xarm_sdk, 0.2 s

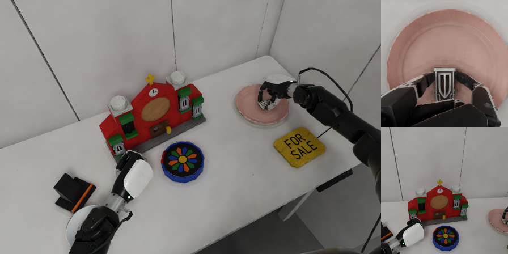R 568 -421 18, 1 27 -96, 99 -10 -2, 31, tips -8 123 177, -7 176 178, -9 118 108, -35 125 113, -59 129 105. L 552 122 50, 90 8 -42, 12 -99 7, 46, tips 9 115 182, 9 184 180, 12 122 112, 39 125 116, 64 129 106. Camera 92 140 789, 53 -28 -80, -46 -89 0
right.set_servo_cartesian([568.5, -421.1, 18.1, -178.8, -15.3, 84.0])
right.set_gripper_position(253)
right.move_thumb(-8.4, 123.4, 177.1)
right.move_index(-6.6, 176.4, 177.6)
right.move_middle(-8.8, 118.3, 108.1)
right.move_ring(-34.5, 125.3, 113.0)
right.move_little(-58.8, 128.8, 105.5)
left.set_servo_cartesian([551.6, 122.1, 49.8, 170.9, -64.9, 14.9])
left.set_gripper_position(378)
left.move_thumb(9.1, 115.1, 182.2)
left.move_index(8.8, 184.2, 179.8)
left.move_middle(11.8, 121.5, 112.0)
left.move_ring(39.0, 125.1, 115.5)
left.move_little(64.0, 129.0, 105.7)

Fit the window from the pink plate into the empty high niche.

right.set_servo_cartesian([566.8, -416.5, 46.3, -185.5, -22.5, 86.3])
right.set_gripper_position(161)
right.move_thumb(-8.4, 123.1, 177.2)
left.set_servo_cartesian([536.7, 113.1, 55.9, 158.2, -56.8, 26.6])
left.set_gripper_position(430)
left.move_thumb(9.0, 115.6, 182.1)
left.move_index(8.8, 183.9, 179.7)
